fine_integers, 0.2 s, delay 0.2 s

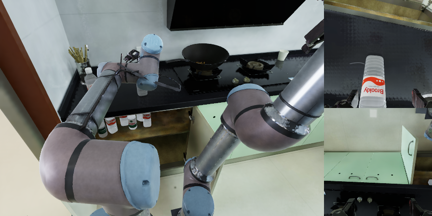R 151 -542 414, 49 -12 -86, 6 99 -11, 88. L 570 -42 159, 65 13 -75, -20 98 0, 87. Camera -252 13 583, 77 -16 -61, -20 -98 0
15066,-54226,41391,381,26224,-1614,8760,57001,-4213,15875,-2429,24055,911,8721

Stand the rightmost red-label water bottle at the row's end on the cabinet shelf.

15066,-54226,41391,381,26224,-1615,8760,58655,-4511,13759,-1524,22155,705,8722
